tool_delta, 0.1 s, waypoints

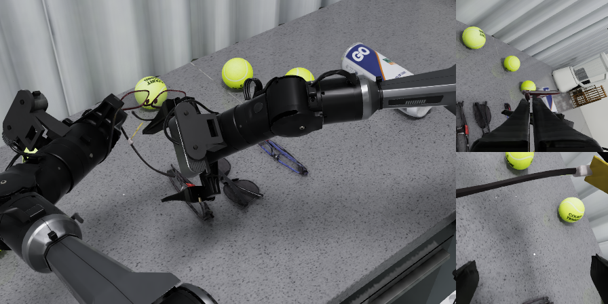R -96 568 610, -77 62 18, -27 -57 78, 100. L -155 483 610, 29 22 93, 54 -84 3, 2. Camera 724, 0 67 74, 100 0 0

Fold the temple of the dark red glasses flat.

R515521495497505499500 L500500501499499501498
